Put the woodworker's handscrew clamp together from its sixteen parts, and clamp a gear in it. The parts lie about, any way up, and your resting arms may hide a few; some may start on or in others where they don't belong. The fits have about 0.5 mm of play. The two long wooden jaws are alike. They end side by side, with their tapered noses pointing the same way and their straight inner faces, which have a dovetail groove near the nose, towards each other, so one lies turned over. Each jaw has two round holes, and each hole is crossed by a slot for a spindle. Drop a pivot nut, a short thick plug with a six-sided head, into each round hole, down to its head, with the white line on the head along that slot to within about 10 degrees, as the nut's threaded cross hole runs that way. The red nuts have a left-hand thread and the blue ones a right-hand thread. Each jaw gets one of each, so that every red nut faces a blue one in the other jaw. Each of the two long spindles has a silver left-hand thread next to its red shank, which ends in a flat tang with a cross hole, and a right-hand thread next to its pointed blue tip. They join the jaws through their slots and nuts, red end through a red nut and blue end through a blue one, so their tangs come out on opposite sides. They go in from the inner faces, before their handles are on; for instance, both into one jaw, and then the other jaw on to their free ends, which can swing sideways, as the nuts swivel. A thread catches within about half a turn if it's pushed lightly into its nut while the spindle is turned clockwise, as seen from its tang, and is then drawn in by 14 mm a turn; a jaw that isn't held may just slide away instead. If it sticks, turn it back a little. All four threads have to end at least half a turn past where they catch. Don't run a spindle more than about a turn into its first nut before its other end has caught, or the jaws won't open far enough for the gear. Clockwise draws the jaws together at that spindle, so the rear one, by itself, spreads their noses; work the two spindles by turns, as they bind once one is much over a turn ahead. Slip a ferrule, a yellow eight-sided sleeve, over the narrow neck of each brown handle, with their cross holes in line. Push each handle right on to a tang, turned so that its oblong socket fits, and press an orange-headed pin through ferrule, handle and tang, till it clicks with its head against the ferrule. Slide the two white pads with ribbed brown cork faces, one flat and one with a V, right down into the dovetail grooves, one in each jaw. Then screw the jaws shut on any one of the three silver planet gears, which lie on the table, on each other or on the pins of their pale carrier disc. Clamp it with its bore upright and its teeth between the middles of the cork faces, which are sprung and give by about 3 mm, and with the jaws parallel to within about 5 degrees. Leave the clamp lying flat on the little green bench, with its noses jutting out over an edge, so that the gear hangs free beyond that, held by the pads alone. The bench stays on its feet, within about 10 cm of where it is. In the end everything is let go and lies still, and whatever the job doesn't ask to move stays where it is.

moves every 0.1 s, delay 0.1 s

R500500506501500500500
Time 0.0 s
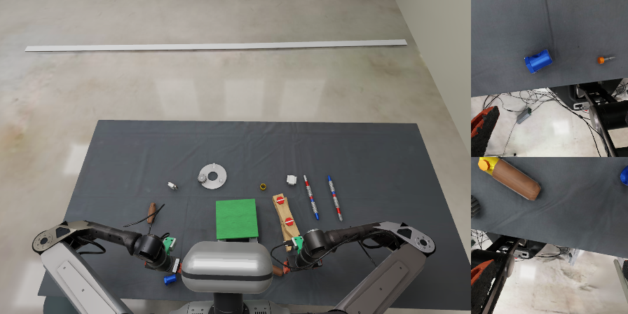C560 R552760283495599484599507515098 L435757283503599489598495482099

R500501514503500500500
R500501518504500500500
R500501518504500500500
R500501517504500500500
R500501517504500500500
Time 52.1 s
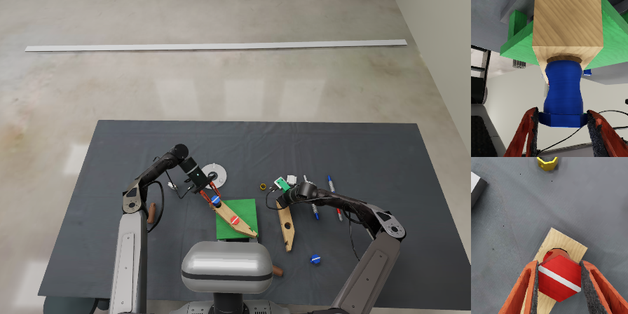C560 R546779358480594528580499560032 L476757349558558442571500570036

hold
hold
L501500498
hold
hold
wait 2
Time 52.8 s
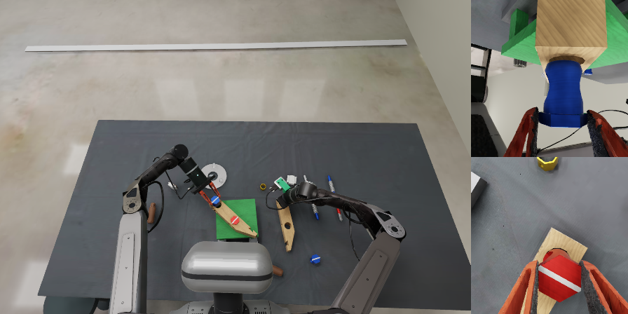C560 R546779358480594528580499560032 L476757349558557441571500570036

hold
R501501501
R501502501
R501503501
R501502501
R501502502
R501503502
R500503501
R499503501
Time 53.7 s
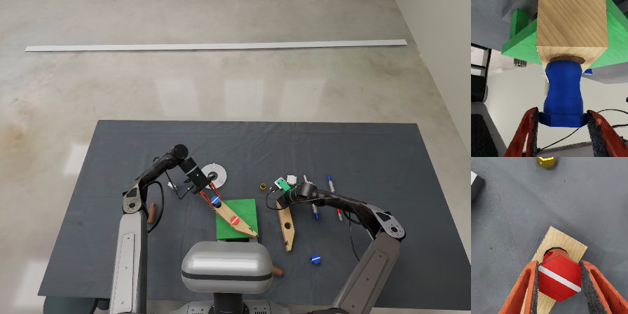C560 R547780358481594528580499560032 L476757349558557441571500570036

R499503501
R499503502
R499502502
hold
hold
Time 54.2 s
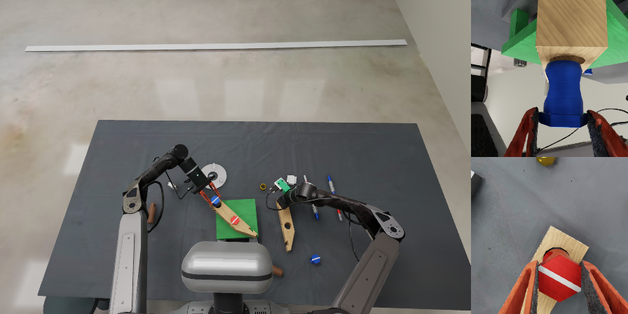C560 R547781358481594528580499560032 L476757349558557441571500570036

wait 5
R500503500
R500506500
R500508499
R500507499
R500506499
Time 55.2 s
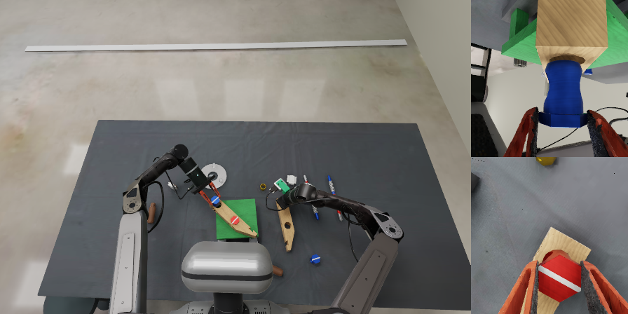C560 R547783359481594528580499560032 L476757349558557441571500570036

R500506499
R500506499
R500505499
R500504499
R500504499
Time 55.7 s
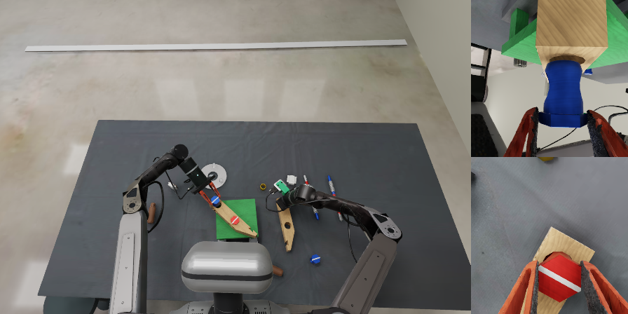C560 R547785358481594528580499560032 L476757349558557441571500570036

R500504499
R500503499
R500503499
R500503499
R500503499
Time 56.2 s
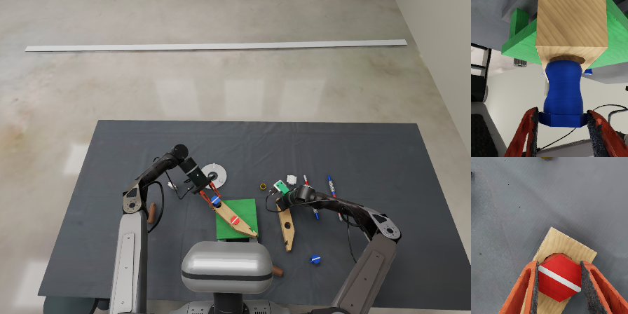C560 R547786358481594528580499560032 L476757349558557441571500570036

R500503499
R500503499
R500503499
R500503499
R500503499
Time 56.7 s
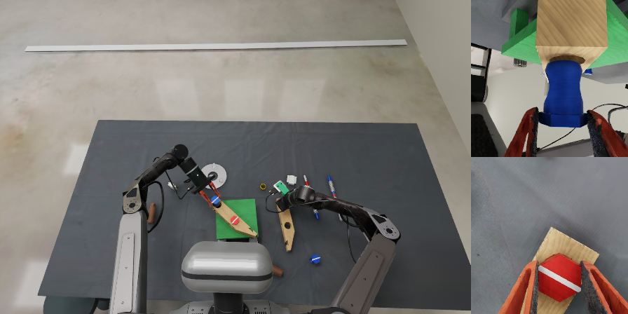C560 R547788358481594528580499560032 L476757349558557441571500570036

R500503499
R500503499
R500502499
hold
hold
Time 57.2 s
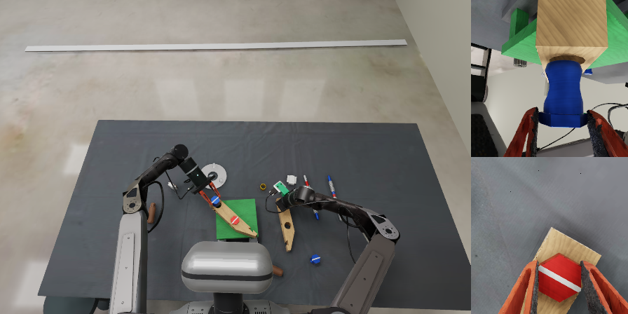C560 R547789358481594528580499560032 L476757349558557441571500570036

hold
R500501499500500500514 L502501500501500500490
R500501499500500500514 L503503499502499500490
R500500499500500500512 L504502499502499501490
L504501498502499501490
R502495497
R504490495 L498500501
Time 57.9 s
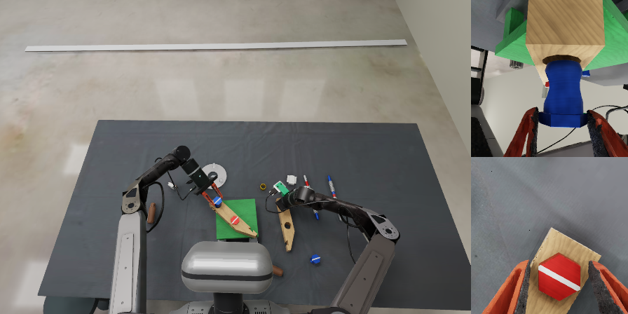C560 R546788358480594528580499560045 L478757348558558443570500571036

R505486495 L497500501
R509485496
R510488493500501499513
R511491489499500499513
R512494487499500499507
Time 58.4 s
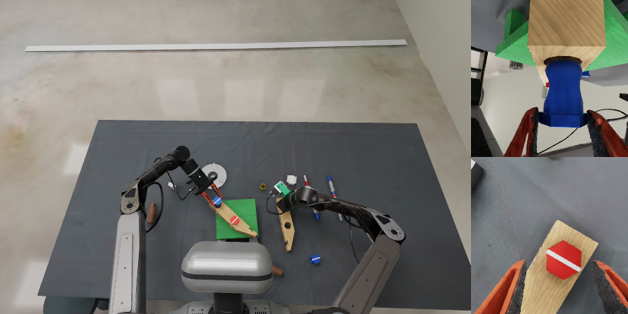C560 R547783355480594528579499561054 L478758348558558443570500571036

R513494488
R513493488499500498500
R512494489
R511496488499500499500
R511498486499499499500
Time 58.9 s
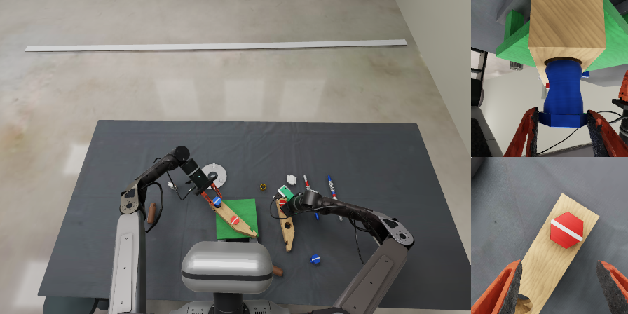C560 R550780350480594527578498562057 L478758348558559444570500571036

R512500485
R512501485498500498500
R513501485
R512501485499499499500
R512502484
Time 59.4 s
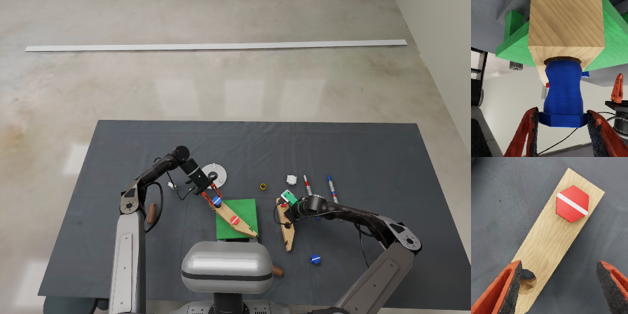C560 R553779344481595526577498564057 L478757348558559444570499571036

R510502490499500499500
R509501490498500499500
R509500487
R511500484498499498500
R513501484
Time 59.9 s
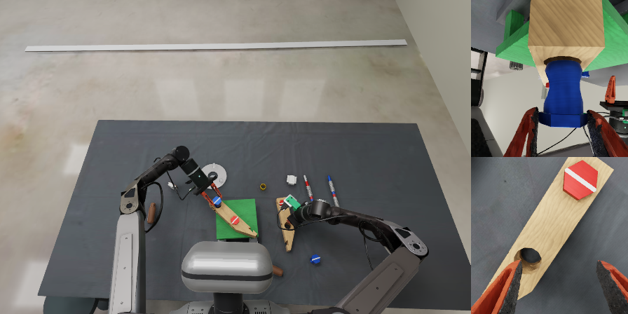C560 R556779338481595524576499565057 L478757348558559444570499571036

R511501484499499499500
R512501483498499499500
R512501485
R511500485499500498500
R511501484499499498500
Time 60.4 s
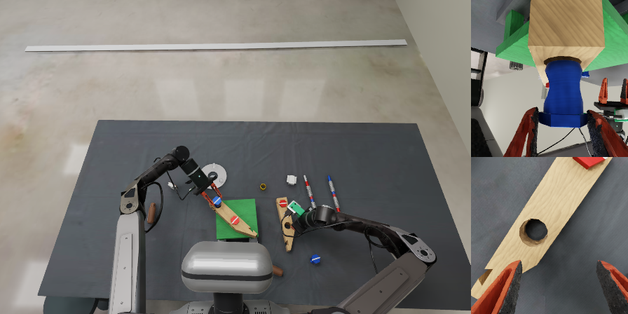C560 R560779332482596522574499567057 L478757348558559444570499571036

R511501484
R512501484498499499500
R512500484
R512500484498500498500
R511501484
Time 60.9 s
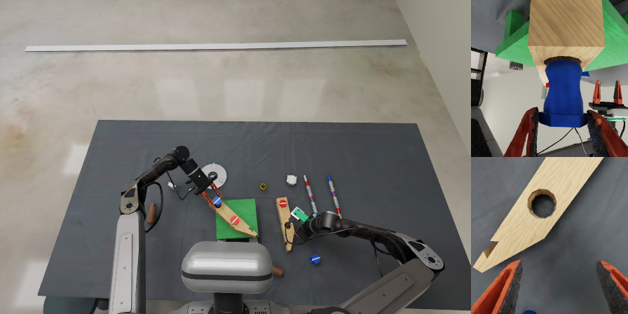C560 R563779325482596520572499569057 L478757348558559444570499571036

R511501485498499499500
R511500484
R512500484499500499500
R511500483499499498500
R511501484
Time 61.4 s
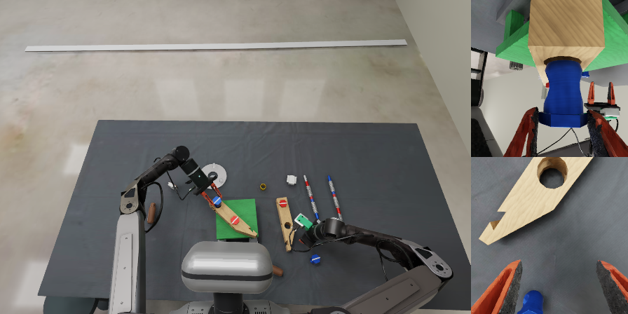C560 R566779318483597518571499571057 L478757348558559444570499571036

R511500484498499499500
R511500485
R511500485498500499500
R510500484498499498500
R510500484
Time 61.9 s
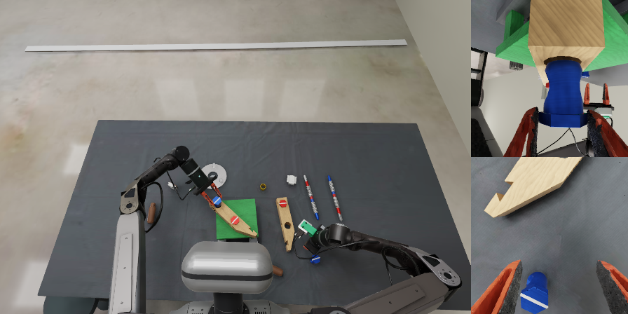C560 R570779312484597516569499573057 L478757348558559444570499571036

R509500485499499499500
R509501486
R509501487499500499500
R507500488
R506500490499500499500
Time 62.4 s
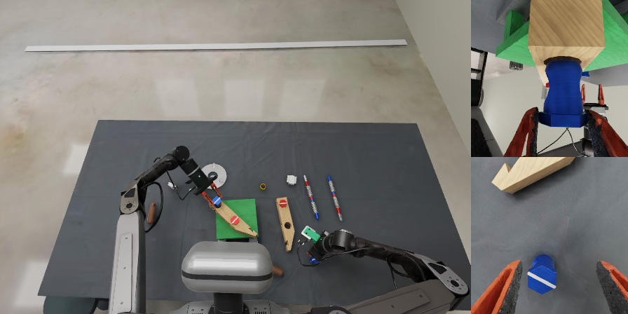C560 R573779306485598514568499574057 L478757348558559444570499571036

R506500491
R505500493
R505500494499500499500
R504500494
R504500493
